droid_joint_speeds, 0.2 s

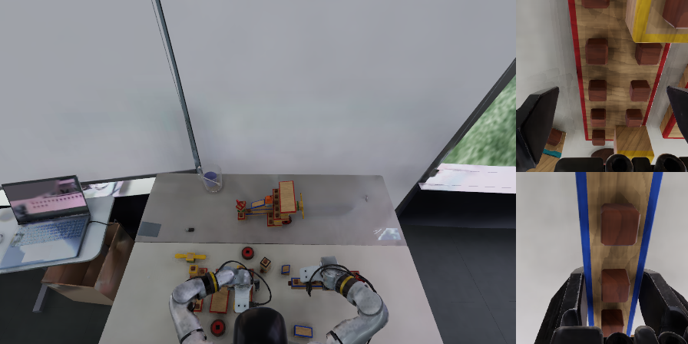R joints -103 -79 114 -13 27 34 58, 259 -245 76, 1 -14 -99, 100 -5 1, 31. L joints -79 43 -81 -1 25 -28 -70, 264 55 33, 13 -2 -99, 6 100 -1, 79. Camera -67 -1 1086, 65 -1 -76, -3 -100 -2

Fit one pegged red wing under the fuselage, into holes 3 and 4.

[0.00, 0.00, 0.00, 0.00, 0.00, 0.00, 0.00, 1.00, 0.05, -0.05, -0.03, 0.08, 0.09, -0.01, 0.08, 0.01]
